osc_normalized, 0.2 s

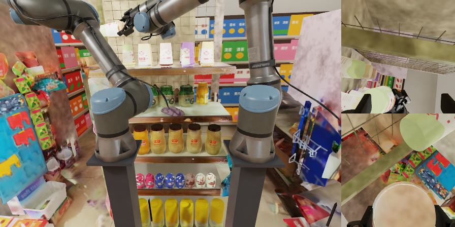R 469 332 209, 36 87 -35, -65 -4 -76, 76. L 499 529 257, 40 -91 -5, 18 3 98, 88. Camera -565 2 112, 93 6 -36, 5 -100 -3

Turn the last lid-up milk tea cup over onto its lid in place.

[-0.001, -0.001, -0.003, 0.000, 0.000, 0.000, 0.18, -0.018, -0.066, -0.042, -0.004, 0.065, 0.001, -1.00]
